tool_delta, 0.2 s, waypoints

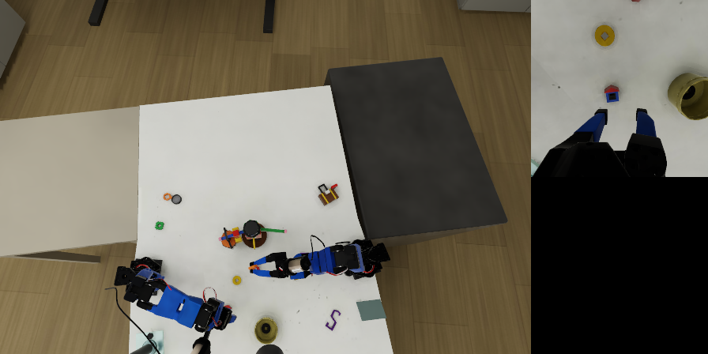R -38 801 11, -100 3 -9, -9 3 100, 9. L -118 821 -93, 9 99 -4, 92 -10 -39, 35. Camera 894, -1 94 33, 100 1 0

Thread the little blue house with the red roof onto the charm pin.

R500500500500500500491 L502499501500500500501
